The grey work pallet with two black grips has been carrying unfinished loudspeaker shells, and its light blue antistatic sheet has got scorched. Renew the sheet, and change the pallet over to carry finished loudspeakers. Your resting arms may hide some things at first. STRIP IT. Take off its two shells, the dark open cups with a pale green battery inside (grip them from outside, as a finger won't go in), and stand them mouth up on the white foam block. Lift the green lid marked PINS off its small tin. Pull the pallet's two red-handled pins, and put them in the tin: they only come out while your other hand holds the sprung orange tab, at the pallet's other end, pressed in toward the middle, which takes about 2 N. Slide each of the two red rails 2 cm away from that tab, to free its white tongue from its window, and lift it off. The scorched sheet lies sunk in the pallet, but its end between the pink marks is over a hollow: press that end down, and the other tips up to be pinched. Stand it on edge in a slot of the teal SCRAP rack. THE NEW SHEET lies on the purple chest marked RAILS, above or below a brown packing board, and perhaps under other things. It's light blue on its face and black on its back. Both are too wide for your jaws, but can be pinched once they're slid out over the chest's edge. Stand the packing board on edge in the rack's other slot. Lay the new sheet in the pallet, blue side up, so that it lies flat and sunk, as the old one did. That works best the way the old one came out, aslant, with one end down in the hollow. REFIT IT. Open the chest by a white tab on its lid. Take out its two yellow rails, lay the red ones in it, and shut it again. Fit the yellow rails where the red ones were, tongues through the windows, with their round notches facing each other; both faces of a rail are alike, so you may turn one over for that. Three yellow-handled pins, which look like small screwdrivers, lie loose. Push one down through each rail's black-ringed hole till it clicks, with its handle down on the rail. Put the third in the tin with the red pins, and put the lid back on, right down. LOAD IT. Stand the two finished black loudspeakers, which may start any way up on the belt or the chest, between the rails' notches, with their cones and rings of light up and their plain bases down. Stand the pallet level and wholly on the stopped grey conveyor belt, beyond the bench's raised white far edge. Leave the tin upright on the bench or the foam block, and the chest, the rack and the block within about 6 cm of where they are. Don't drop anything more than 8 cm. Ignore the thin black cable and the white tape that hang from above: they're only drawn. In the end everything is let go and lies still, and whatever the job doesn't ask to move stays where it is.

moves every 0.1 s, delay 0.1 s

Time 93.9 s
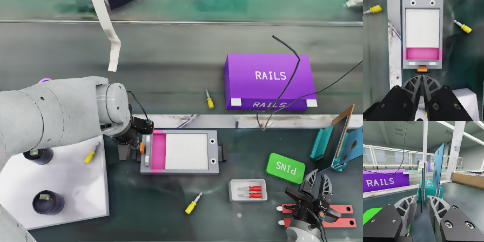C567 R600699293547511588588500453022e595643178 L466689311514599500499500400000e434562266

R507499514
R503500508500500500478
R501499504500500500478
R500499501500500500490
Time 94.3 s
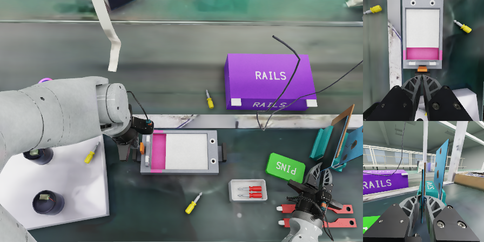C567 R602699298547510588588500453007e596646181 L466689311514599500499500400000e434562266

hold
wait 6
R500492500
R500485500
R499476500
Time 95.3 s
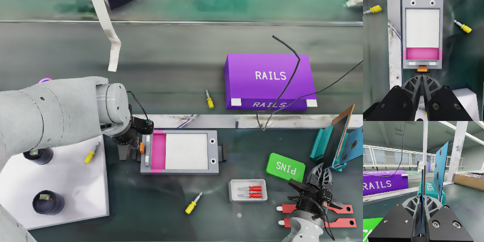C567 R603697298547510588588500452003e597644181 L466689311514599500499500400000e434562266

R499472500
R495471504500496500498
R492472507500493499498
R483480509503482491498
